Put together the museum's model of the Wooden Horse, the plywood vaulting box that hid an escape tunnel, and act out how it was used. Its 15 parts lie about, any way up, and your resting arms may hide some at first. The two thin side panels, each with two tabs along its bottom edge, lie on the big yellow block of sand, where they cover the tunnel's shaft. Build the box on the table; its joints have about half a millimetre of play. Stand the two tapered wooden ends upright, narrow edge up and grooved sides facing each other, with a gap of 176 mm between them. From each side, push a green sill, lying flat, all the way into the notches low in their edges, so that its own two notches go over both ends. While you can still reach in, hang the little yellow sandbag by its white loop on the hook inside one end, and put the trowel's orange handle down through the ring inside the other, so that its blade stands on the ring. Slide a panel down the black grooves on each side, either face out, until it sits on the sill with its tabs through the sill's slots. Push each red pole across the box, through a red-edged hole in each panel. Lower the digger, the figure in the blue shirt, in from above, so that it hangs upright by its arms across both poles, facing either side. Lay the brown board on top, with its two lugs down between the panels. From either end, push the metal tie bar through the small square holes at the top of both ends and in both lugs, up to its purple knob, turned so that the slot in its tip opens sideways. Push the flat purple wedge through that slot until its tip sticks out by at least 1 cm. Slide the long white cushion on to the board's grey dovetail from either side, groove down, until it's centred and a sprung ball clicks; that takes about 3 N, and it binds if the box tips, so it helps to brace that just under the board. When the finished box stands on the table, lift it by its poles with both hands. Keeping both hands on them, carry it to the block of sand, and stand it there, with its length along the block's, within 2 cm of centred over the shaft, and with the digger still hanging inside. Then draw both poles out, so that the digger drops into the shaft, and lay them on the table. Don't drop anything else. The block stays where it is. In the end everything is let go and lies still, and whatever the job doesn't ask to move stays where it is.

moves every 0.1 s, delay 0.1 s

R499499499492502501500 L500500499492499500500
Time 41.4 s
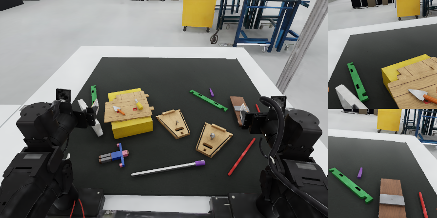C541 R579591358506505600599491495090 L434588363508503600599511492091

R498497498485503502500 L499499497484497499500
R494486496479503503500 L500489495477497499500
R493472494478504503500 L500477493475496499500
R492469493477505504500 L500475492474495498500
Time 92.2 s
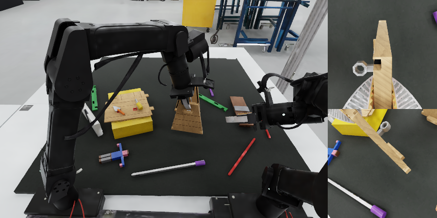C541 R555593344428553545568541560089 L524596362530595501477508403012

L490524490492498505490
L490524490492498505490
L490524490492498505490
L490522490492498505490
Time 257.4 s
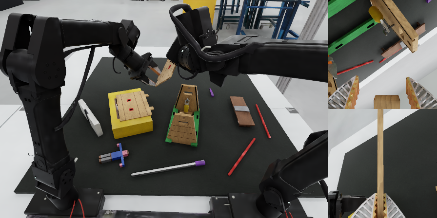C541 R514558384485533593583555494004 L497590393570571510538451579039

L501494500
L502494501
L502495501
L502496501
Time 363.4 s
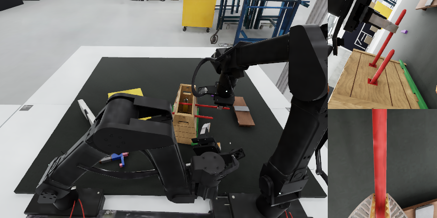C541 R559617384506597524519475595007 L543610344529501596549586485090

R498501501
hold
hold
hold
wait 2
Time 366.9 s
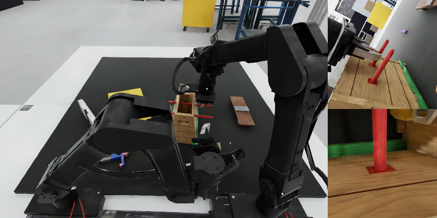C541 R542617388503597524517476595007 L543610344529501596549586485090

hold
hold
hold
hold
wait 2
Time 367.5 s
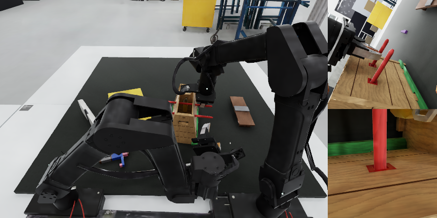C541 R542617388504597524517476595007 L543610344529501596549586485090

hold
hold
R501500499500499500518 L488508500494501504460
R501500498500500500518 L475517499487501508460
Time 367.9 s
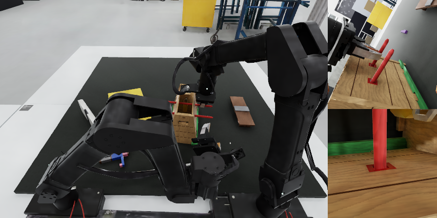C541 R542617388504597524517476595011 L542611344529501596548586484081

R501500498500500500511 L477512499488501506479
R501494496 L475498499484500500500
R501487494499500499500 L470498498481500499500
R500485493 L468501498481500500500
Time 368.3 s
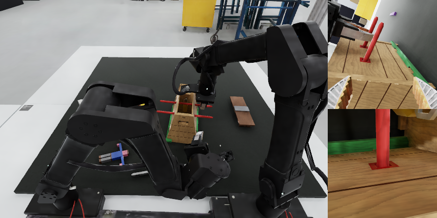C541 R542617387504597523517477596024 L534615343529515595539588474051

R499476494 L463501499479499500500
R498470493 L458504499477499502500
R498472494 L463505499481499502500
R498473496504500502500 L462503498479499501500
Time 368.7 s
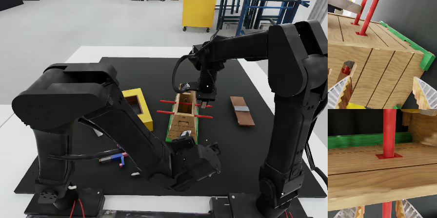C541 R542613386506598520516479596024 L524615343528533590537583458051

R498477496504500502500 L460504497477500502500
R498482497504500502500 L465503497481499502500
R498485499504500502500 L463500497480499501500
R498487500504500502500 L461503494478500502500
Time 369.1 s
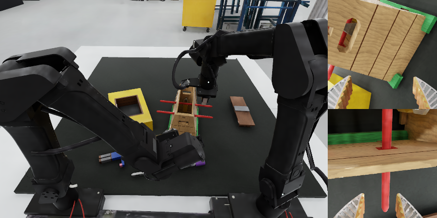C541 R542609385505598521516478596024 L513615343527550583535575444051

R498488500504500502500 L465504496481500502500
R498488500504500502500 L464502495480500502500
R498488500503500502500 L462504492478501503500
R498490500503500502500 L466504493481500503500
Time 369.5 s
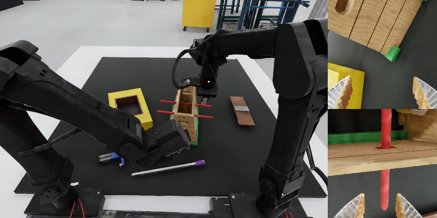C541 R542608385505597522516477596024 L502616343525564572533565431051

R499495500 L463502491479501503500
L461504489477502504500
L466504491481502504500
L464503489480504505500
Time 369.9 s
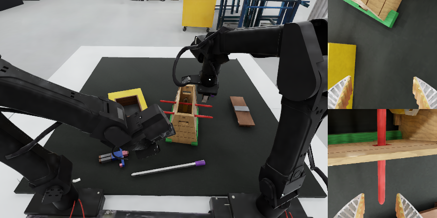C541 R542606385504597525517475595024 L491616343521577559534551421051

L461505486477506506500
L466504488481505504500
L465502486479506503500
L463503483477508503500
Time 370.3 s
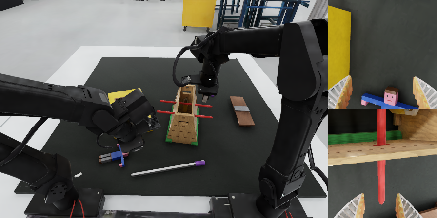C541 R542606385504597525517475595024 L480617343517587545534538414051

L470502486481507503500
L470498485480508501500
L470497484478509501500
L476493490483506499500
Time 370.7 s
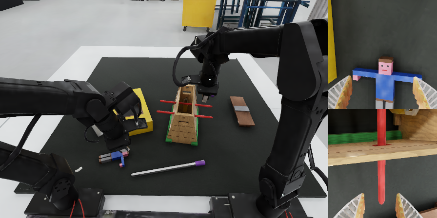C541 R542606385504597525517475595024 L468620342513595527532522408051

L479491492484507498500
L482493494485507497500
L485494497488505498500
L492500498491505497500
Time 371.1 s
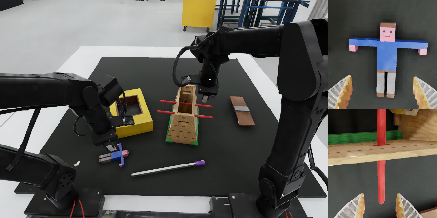C541 R542606385504597525517475595024 L457621342511599512534508406051

L499504500494505496500
L501503502496504496500
L504505502498503496500
L508505501500503496500
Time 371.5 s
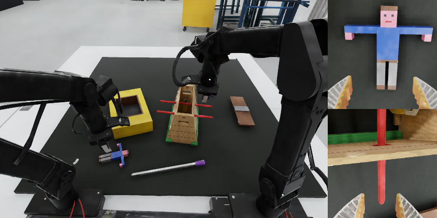C541 R542606385504597525517475595024 L454623342510599505532502405051

L508507501500502496500
L507509499500502497500
L507508499500501497500
L506507498499501497500
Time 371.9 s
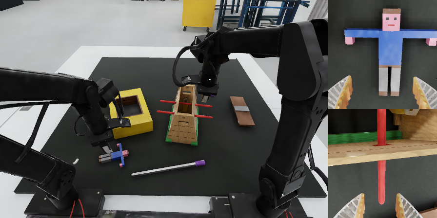C541 R542606385504597525517475595024 L455626343510599505532502405051

L506506496499501497500
L505505495498501497500
L505503495498501497500
L506501497499501497500
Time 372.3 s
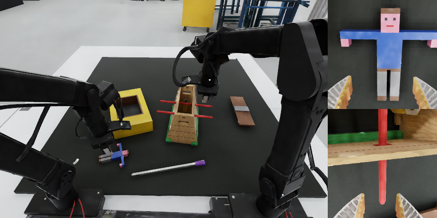C541 R542606385504597524517475595024 L455628342510599505532502405051

L506500497499501497500
L506500497499501497500
L505500496498501497500
L504500496498501497500
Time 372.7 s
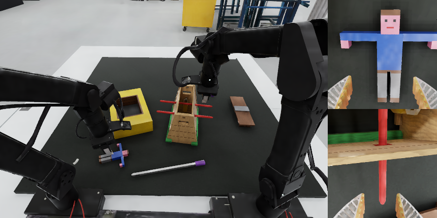C541 R542606385504597524517475595024 L455628342511599505531501405051

L503500497
L502500498
hold
hold
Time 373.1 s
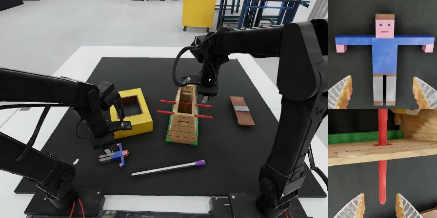C541 R542606385504597524517475595024 L456628342513599504531500405051

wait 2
L502505502501500500500
L504510504502500499500
L505517504
L506518505
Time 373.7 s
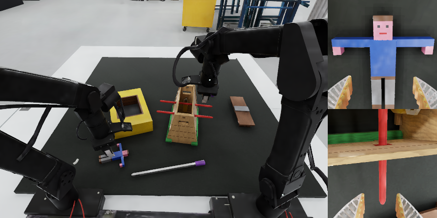C541 R542606385504597524517475595024 L456630341513599503530499405051

L506515506503500499500
L506512507503499499500
L505509507503499499500
L504509506502498499500
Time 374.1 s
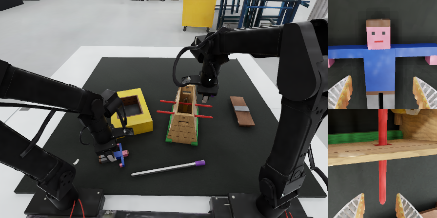C541 R542606385504597524517475595024 L457635341513599503529499404051

L503508504
L502506504
L501505502
L501506501500498500500
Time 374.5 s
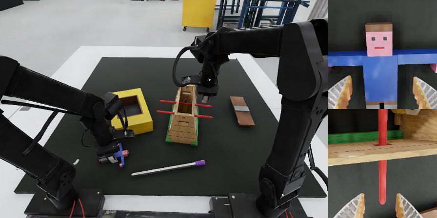C541 R542606385504597524517475595024 L458638341513599503528499404051

L501505500
L501503501
L501501502
L501500502
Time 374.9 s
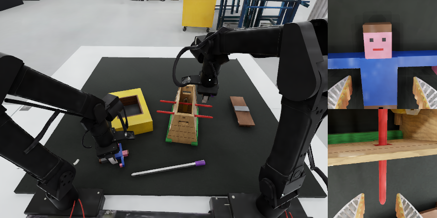C541 R542606385504597524517475595024 L458639341513599502528499404051

hold
hold
L501500501500498500460
L501500501500498500460
L500500501500499500469
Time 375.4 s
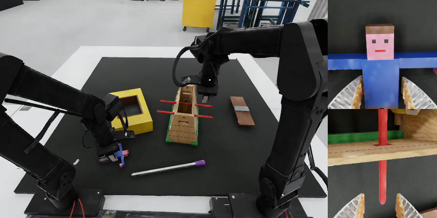C541 R542606385504597524517475595024 L458639341513599503530499404029

L500500501500499500475
L500500501500500500475
L500500501500500500475
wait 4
R499489491498500500517 L498491497499500501490
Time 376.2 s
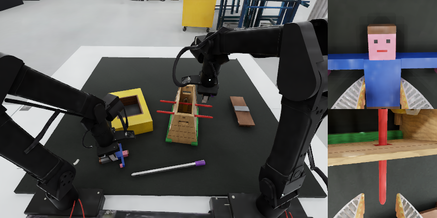C541 R542606385504597524517475595024 L458639341513599503530499405025

R498477482497500500517 L496483493497500502490
R493463473498498505509 L497470494497500502490
R487449468500496509500 L498458496
R481443465503493516500 L507452502502502496490
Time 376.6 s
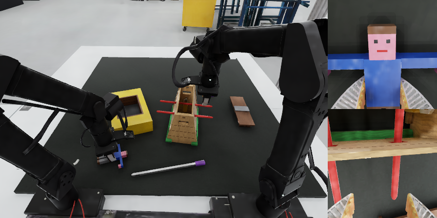C541 R541603380503598521515479597041 L457636340512599500530496405025

R476446462503491520500 L511453501503503494490
R473454457501490522500 L521457500505506488490
R472462454499488523500 L529459502507508484490
R472468451498487523500 L536459504509510480490
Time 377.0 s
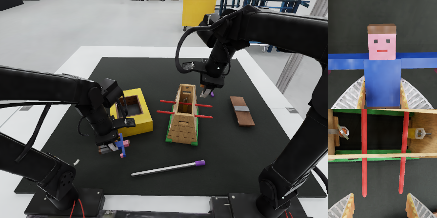C541 R534586370482595527513475596041 L461624342519598505528499404025

R473470450497487523500 L541458507510511477490
R472468451498487523500 L544456508511512475490
R471465452499486524500 L546454511513512474490
R472469457500488522500 L548452513515512472490
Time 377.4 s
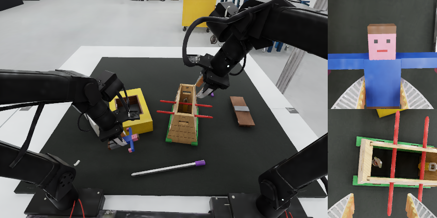C541 R527577356459588524506477597041 L471617342536593507521499402025

R474473462500489521500 L550449515517512471490
R480482476499493515500 L539456513515510477490
R481490488500495512500 L539454513515510477490
R480496496501497509500 L540452514516510475490
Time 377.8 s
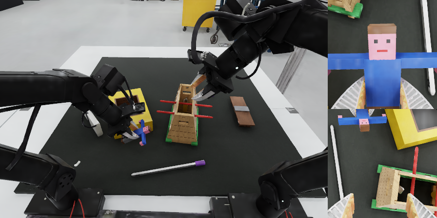C541 R522570345443580518500478598041 L481610344554583509513503401025

R484498498502498507500 L534455513515508479490
R485498501503499506500 L534454512515508478490
R487497504503500505500 L533455511514507479490
R487499505503500504500 L533454510514507479490
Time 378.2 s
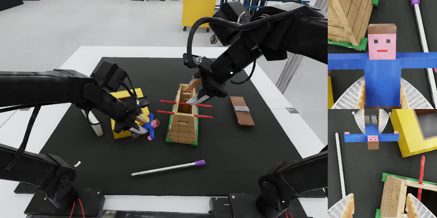C541 R518573343441579516499480598041 L488605345565575511508507401025

R490498505503500504500 L526459509512506482490
R492499505503500503500 L523463508511505484490
R494499505502500503500 L521465507510505485490
R494498504502500502500 L520467506509505486490
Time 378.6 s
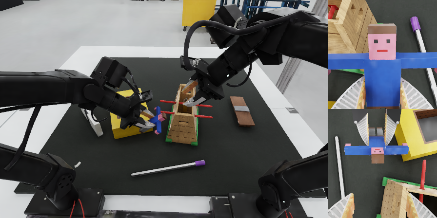C541 R516574343439578515499480598041 L495599347575565512504513401025

R494497504 L518469506508504487490
R494498503 L517472506508504488490
R495498504 L517473505508504488490
R495499504 L514476504507503490490
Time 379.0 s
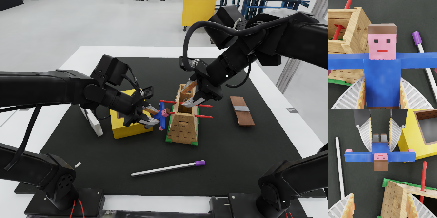C541 R516574343439578515499480598041 L498596347580559512502516401025

R496498505 L513478503506503491490
R496497505 L513481502505503491490
R496497505 L511482502505503492490
R496497505 L509483502505503493490
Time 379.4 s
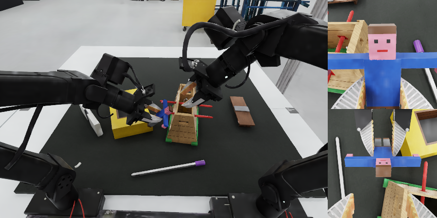C541 R515575343439578515499480598041 L501594348582556511502518402025

R497497504 L507485502505502494490
R498498503 L506485502504502495490
R499499502 L506486502504502495490
L506486502504502495490
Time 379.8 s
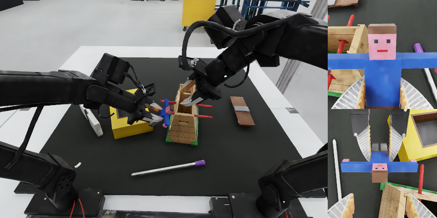C541 R515574344438577516499478598041 L501593348583554511501518402025

L505487502504501495490
L504489502504501496490
L502491501503500498490
L501493501
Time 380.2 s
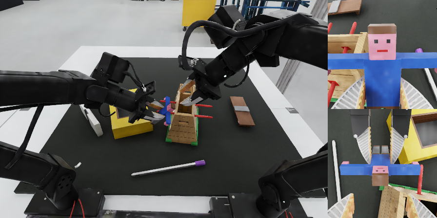C541 R515574344438576517499478598041 L502591348585551511501520402025

L500495500
L500495501
L500495501
L500495501
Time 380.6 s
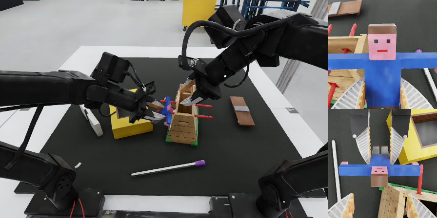C541 R515574344438576517499478598041 L503591348585551511500521402025

L499496502
L499498502
L499500502
L499501501
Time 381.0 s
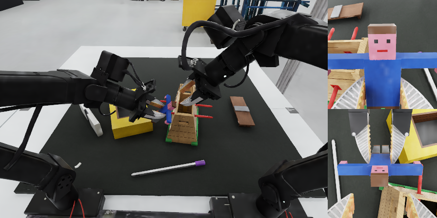C541 R515574344438577517499478598041 L503590348586550512500522402025

L499501501
L499501501
L499502501
L499502501
hold
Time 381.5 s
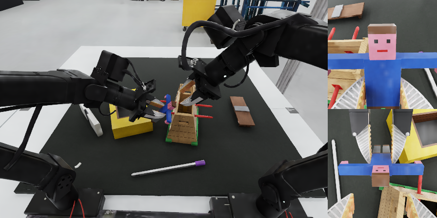C541 R515574344438577517499478598041 L503589348586550512501522403025

hold
R496503502501500501500
R491506505
R487512506502501502500
R486517507
R489517506
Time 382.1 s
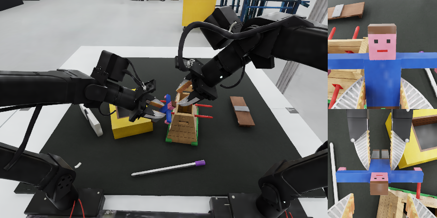C541 R512574345437576517499477597041 L503589348586550512501522403026

R491513507
R492511506
R493511504
R493511503500501500500
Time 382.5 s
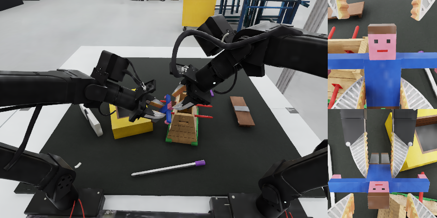C541 R509579346437576518499477597041 L503590348585551512501522402026

R495510503
R496511502499500499500
R497512501
R498511501
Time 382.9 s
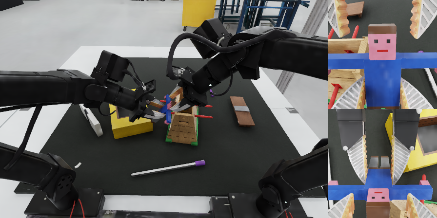C541 R508581346437576518499477597041 L503590348585551512501522402026

R499509500
R500507501
R500506501
R500506500
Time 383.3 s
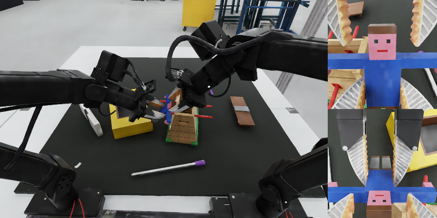C541 R507582346437576517499477597041 L503590348585551512501522402026

R500506500
R500505500
R500502500
hold
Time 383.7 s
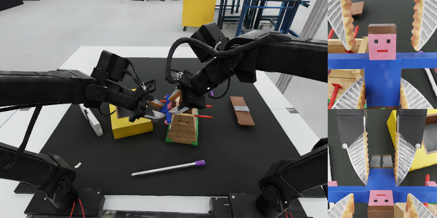C541 R507583346438576517499477597041 L503590348585551512501522402026

hold
hold
R500500500499500500460
R500500500499500500460
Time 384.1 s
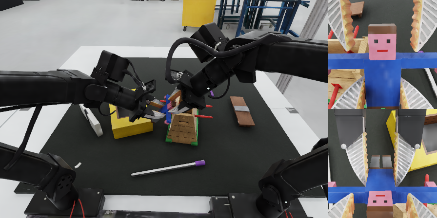C541 R507583346438576517499477597030 L503590348585551512501522402026

R500500500499500500481
R500500500500500500483
R500500500500500500483
R500500500500500500483
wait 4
L500501498499501500521
L500502498499501500521
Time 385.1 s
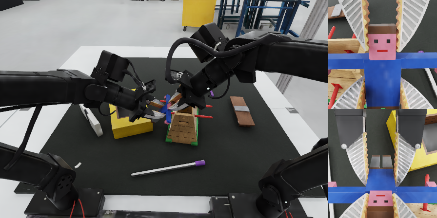C541 R507583346438576517499477597017 L503590348585551512501522402026

L493499496498502500519
L486496494
L479491492
L475484490
